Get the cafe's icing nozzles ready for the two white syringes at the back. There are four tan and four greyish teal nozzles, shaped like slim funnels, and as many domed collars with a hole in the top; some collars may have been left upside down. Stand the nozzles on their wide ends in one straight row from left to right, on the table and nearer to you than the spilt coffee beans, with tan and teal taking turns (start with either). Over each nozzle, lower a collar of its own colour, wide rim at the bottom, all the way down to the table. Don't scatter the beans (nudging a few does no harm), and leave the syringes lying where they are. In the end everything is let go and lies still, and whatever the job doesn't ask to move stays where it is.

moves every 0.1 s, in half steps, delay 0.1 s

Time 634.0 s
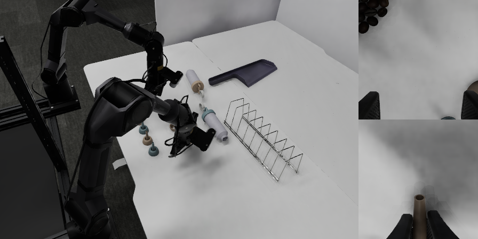C544 R506683410505591542452539422009 L478668450493600496462494408054

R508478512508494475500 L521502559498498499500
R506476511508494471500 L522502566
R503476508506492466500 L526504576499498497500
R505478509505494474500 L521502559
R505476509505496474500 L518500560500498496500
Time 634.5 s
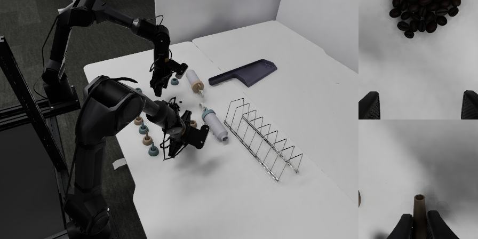C544 R505681410519587546464550421009 L483669466494600495465493407054

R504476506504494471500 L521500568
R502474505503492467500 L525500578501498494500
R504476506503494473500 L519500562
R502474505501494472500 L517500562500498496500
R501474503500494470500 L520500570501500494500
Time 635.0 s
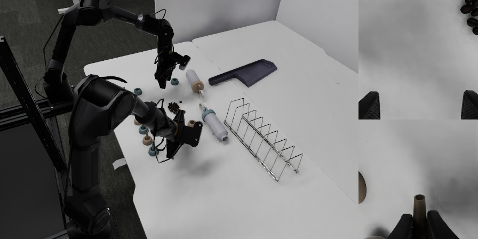C544 R504680409530583547475554420009 L487670478497600495467494406054

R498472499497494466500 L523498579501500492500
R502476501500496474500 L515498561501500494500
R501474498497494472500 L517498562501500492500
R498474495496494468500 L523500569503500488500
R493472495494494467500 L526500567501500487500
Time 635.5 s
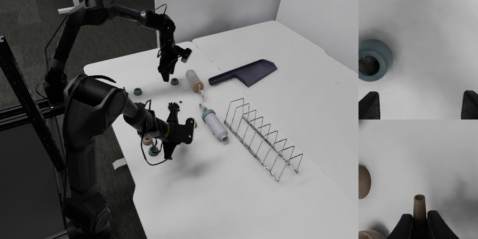C544 R503677407543578545489555417009 L490671492501600495467496406054

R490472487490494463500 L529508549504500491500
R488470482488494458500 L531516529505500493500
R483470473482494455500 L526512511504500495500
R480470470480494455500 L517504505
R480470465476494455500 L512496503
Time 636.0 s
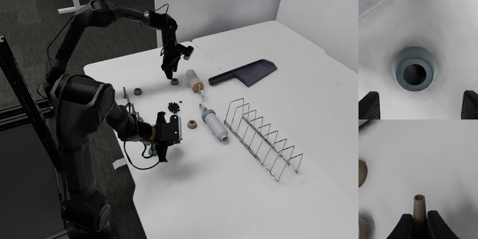C544 R499675402560570540507546411009 L493674500504600496468497405054

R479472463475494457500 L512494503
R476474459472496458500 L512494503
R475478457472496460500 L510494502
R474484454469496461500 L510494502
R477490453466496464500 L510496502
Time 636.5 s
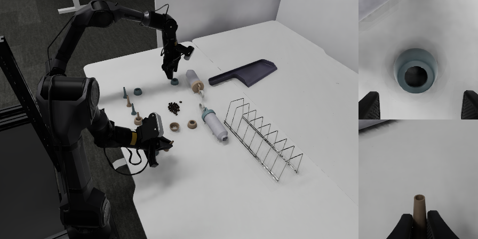C544 R493671394576557532522524405009 L494674500504600496468497405054

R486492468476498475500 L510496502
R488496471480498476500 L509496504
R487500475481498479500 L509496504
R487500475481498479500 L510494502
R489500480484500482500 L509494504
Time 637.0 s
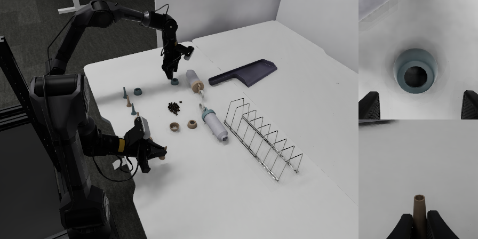C544 R489670386584549524526503404009 L494674500504600496468497405054

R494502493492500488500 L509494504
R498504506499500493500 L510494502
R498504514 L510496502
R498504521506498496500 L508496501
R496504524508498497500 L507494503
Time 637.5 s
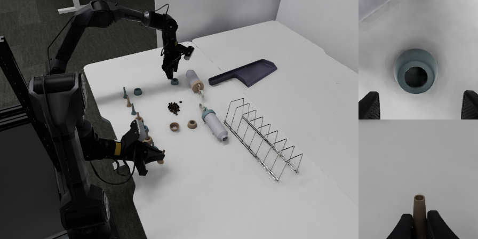C544 R488672384586546522526496404009 L494674500504600496468497405054

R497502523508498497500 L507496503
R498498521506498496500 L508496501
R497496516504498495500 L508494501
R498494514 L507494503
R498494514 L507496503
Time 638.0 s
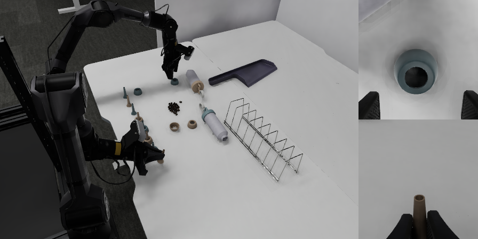C544 R488673386586545522526497404009 L494674500505600496468497405054

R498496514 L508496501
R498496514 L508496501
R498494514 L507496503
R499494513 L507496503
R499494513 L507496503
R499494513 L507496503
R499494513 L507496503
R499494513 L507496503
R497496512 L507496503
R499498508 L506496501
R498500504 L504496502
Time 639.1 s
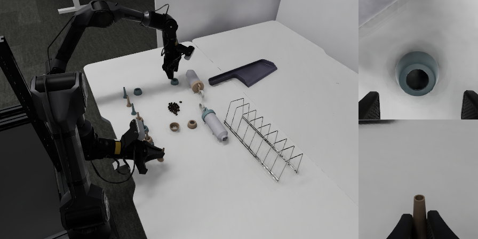C544 R488672387587544523527498404009 L494674500505600496467498405054

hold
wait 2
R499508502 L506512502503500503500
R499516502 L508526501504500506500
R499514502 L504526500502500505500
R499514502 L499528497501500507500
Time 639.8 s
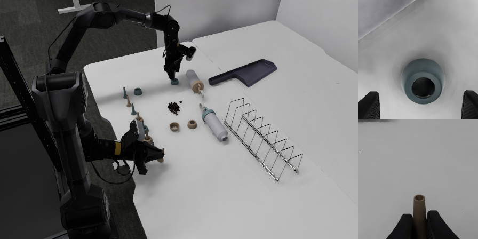C544 R487673387587543523527498404009 L496675501505600498467500406054

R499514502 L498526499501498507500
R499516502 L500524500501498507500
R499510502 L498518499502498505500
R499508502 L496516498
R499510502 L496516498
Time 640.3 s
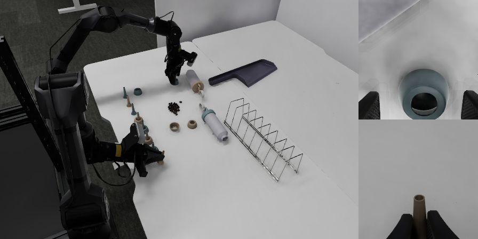C544 R487676387587543523527498404009 L496680500502600499466500406054

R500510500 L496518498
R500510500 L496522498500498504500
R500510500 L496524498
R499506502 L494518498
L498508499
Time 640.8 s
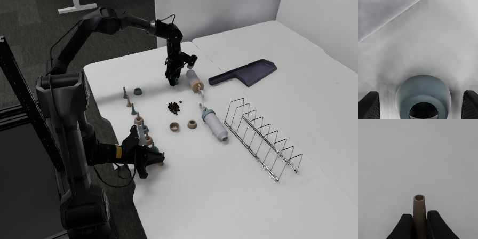C544 R487678387587543524527498404009 L496684500500600500467500406054

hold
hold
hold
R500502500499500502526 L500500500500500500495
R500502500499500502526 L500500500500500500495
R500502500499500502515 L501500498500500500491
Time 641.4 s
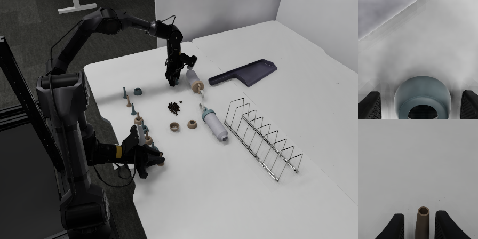C544 R487679387587543524527498404019 L496684500499600500467499406052

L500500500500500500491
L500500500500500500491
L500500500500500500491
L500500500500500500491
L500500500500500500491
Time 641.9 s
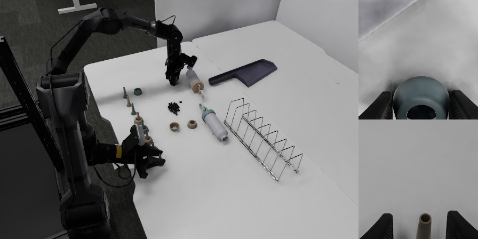C544 R487679387587543524527498404034 L496684500499600500467499406037

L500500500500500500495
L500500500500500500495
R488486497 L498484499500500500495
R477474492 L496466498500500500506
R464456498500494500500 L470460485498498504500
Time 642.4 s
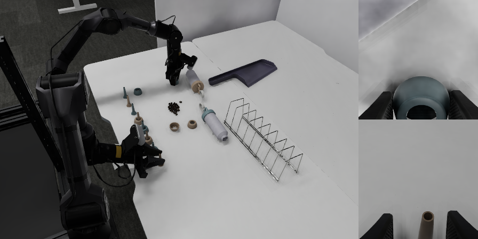C544 R486678388586544525528499404034 L496684500500600500467500406037

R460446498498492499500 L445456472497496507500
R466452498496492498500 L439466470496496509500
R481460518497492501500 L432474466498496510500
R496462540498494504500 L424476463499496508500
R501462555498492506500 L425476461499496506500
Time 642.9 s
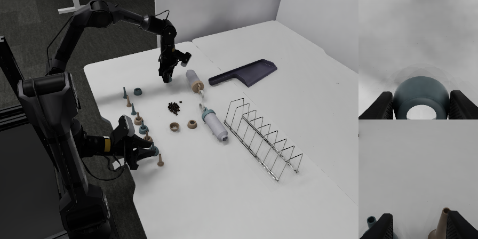C544 R479670390584545529533499406034 L488678497496600499468498405037

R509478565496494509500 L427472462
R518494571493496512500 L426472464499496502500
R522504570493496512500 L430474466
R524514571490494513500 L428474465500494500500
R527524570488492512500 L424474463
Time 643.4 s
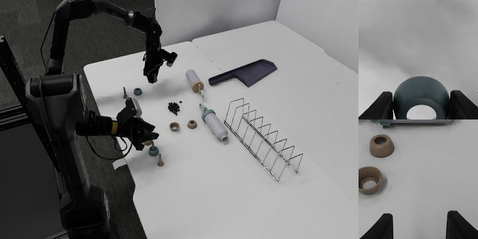C544 R482666405579552532537501407034 L471672488493600498471496404037

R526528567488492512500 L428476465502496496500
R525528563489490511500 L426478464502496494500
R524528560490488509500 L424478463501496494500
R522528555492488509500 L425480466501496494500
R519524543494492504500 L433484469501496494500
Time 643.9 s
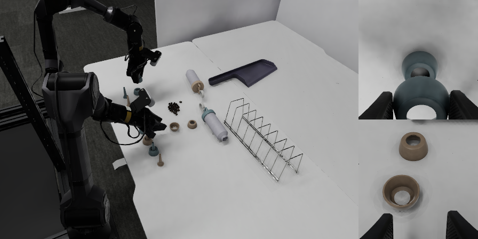C544 R486670418573560532541499409034 L458667482495600499473498404037

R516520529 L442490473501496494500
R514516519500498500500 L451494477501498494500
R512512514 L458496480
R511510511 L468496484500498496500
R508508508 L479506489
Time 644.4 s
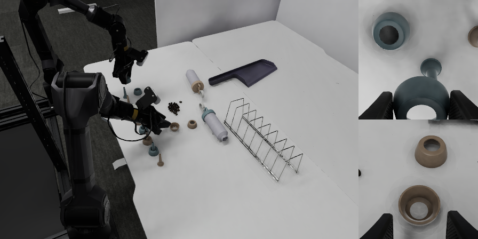C544 R490673424571562534544498410034 L446664476499600500474500403037

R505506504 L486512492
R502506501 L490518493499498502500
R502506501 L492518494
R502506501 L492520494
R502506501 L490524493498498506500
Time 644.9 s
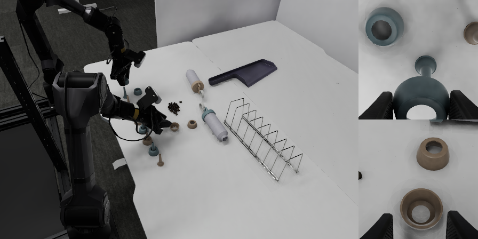C544 R490673425571561534545498410034 L445665476501600501475501403037

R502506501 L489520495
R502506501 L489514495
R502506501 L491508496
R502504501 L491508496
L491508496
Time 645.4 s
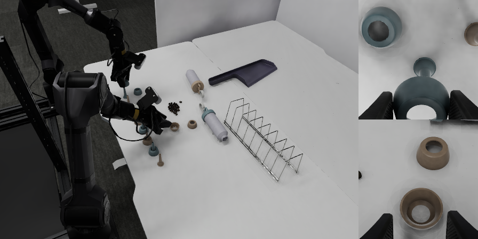C544 R490674425571562534544498410034 L445667475500600500475500403037

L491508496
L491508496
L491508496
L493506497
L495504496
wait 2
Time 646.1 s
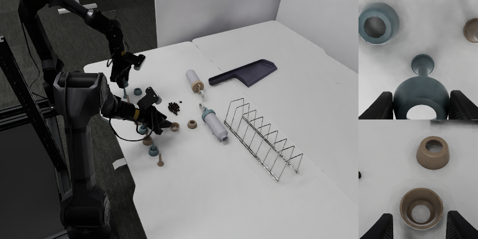C544 R490674425571562534544499410034 L444668475499600500475500403037

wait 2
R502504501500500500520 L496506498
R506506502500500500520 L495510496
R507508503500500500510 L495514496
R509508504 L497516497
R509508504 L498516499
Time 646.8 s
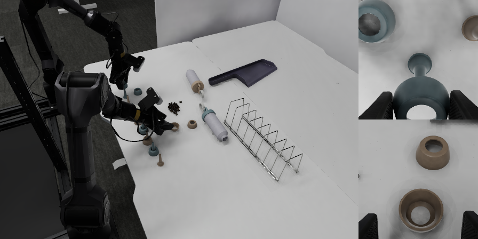C544 R491675425571562534544499410054 L443670475498600500475500403037

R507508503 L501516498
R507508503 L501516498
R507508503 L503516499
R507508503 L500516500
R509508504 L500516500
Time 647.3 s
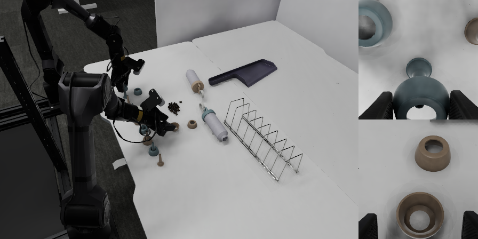C544 R493677425571562534544499410055 L443673474498600500475500403037

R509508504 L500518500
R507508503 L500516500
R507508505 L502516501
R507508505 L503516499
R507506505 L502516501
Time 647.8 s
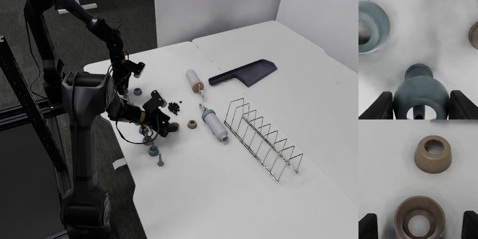C544 R495679426571562534544499410055 L443677474498600500475500403037

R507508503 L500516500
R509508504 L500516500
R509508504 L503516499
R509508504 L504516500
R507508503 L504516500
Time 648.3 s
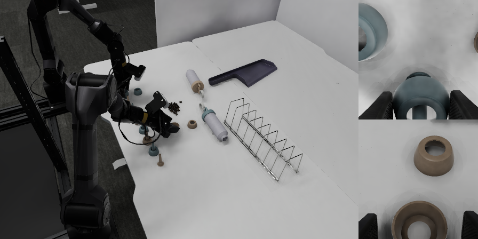C544 R496681427571562534544499410055 L443680475498600500475500403037

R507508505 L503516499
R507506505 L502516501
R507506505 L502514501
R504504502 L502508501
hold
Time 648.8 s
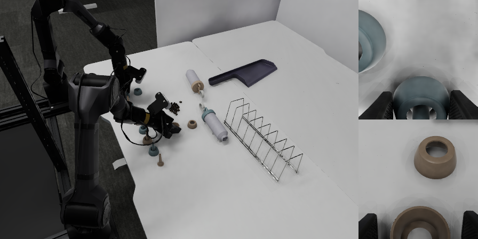C544 R498682428571562534544499410055 L443683475498600500475499403037

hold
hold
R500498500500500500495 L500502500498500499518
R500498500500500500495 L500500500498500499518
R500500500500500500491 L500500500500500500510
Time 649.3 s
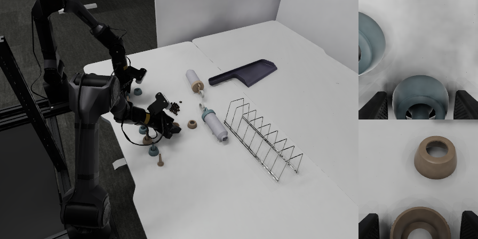C544 R498683428571562534544499410052 L444684474499600499476499403048

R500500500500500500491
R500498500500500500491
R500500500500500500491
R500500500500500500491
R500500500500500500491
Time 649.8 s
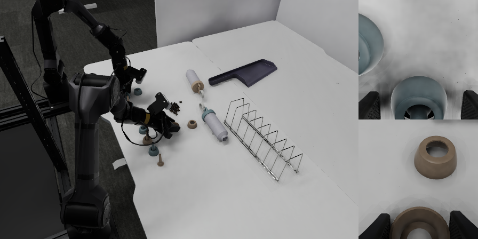C544 R498683428571562534544499410037 L444684474499600499476499403054

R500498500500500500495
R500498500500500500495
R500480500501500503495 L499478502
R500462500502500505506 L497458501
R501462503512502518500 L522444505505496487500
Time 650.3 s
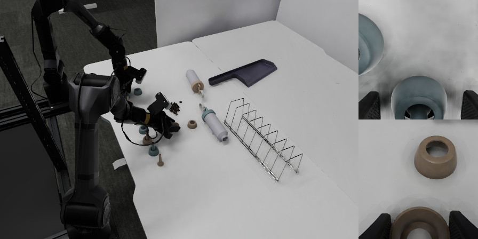C544 R498682428570562534544499410037 L443683474499600499476499403054

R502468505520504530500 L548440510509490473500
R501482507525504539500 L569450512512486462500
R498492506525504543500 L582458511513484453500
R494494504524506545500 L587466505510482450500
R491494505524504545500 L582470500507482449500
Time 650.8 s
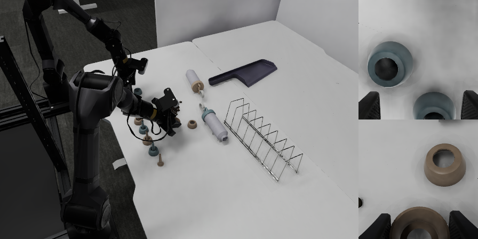C544 R498678430556571542540520411037 L452675476516598506485509402054

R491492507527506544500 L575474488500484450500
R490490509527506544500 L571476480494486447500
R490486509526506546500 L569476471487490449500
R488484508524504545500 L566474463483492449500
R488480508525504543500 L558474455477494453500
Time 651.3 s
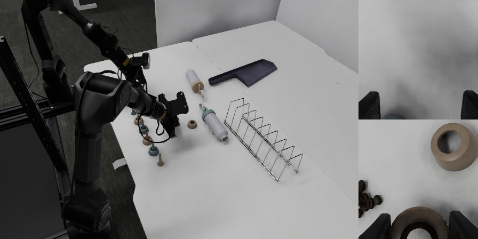C544 R498678431535578552525546415037 L466672473546588508499509400054

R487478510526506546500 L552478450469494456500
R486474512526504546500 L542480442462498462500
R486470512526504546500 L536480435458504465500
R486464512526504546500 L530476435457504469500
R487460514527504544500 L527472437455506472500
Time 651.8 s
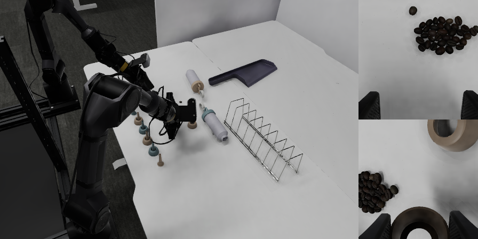C544 R496677432513577562502563422037 L474669463568573492502487401054

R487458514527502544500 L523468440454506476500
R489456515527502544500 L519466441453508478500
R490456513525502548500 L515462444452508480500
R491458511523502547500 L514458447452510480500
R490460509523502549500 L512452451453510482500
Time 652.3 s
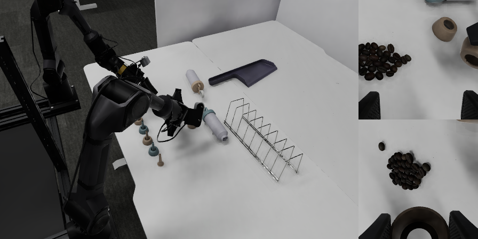C544 R495670434493567574479572434037 L478664451577555469495456410054

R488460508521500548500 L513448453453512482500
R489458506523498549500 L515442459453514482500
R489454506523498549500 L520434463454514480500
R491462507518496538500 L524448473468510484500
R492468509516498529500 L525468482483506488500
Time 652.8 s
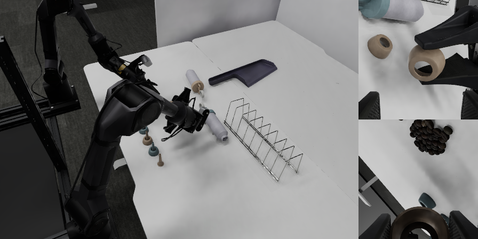C544 R494663435475551582455569443037 L480656443579534449484431429054

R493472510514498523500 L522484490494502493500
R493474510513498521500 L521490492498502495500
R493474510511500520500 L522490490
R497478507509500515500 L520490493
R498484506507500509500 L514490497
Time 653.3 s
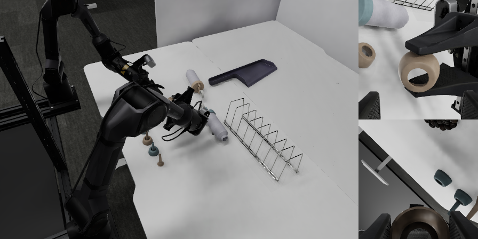C544 R493660436467542585446565447037 L483655441578530446481428433054

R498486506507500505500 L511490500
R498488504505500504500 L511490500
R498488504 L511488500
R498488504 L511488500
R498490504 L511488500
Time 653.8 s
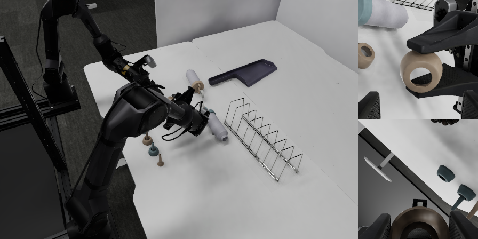C544 R493659436466540585444564447037 L484655441578530445481428433054

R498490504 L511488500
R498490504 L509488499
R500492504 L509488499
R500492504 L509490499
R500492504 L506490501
